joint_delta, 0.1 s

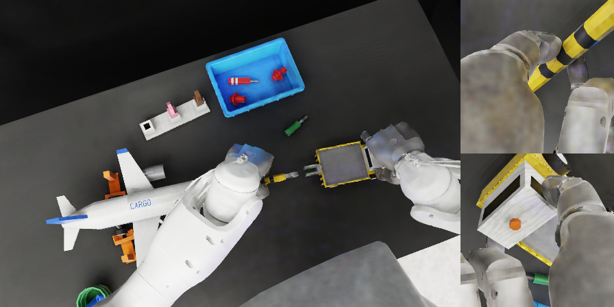R joints 27 -77 30 121 -119 19 -40, 320 -303 74, -2 -21 -98, -99 12 -1, 50, tips -48 -69 198, -44 -131 198, -19 -80 96, 0 -82 92, 20 -87 81. L joints 48 -21 22 89 -119 43 -22, 355 -57 53, -30 -7 -95, 91 -33 -26, 12, tips -39 90 191, -38 110 193, -17 78 100, 1 80 93, 21 83 84. Camera 256 60 998, 19 -7 -98, -35 -94 0

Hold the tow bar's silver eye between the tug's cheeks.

R500500500500500500500453i500500500l500500500 L498498502504502499499493t500500500i500501500m500500500
